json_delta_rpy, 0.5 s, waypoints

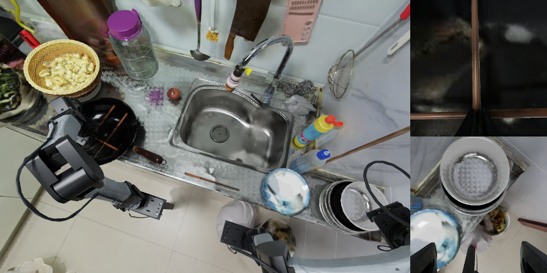R 146 -465 319, 29 -35 -89, -75 -67 2, 68. L 190 528 62, 6 36 -93, 98 -17 0, 5. Camera 48 -38 819, 35 11 -93, 30 -95 0

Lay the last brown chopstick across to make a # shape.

{"right": {"position": {"x": 0.1, "y": -0.1, "z": 0.0}, "rotation": {"roll": -0.1, "pitch": -0.1, "yaw": 0.0}, "grip": 0.70}, "left": {"position": {"x": -0.7, "y": 0.5, "z": 0.2}, "rotation": {"roll": 0.2, "pitch": 0.2, "yaw": 0.1}, "grip": 0.22}}
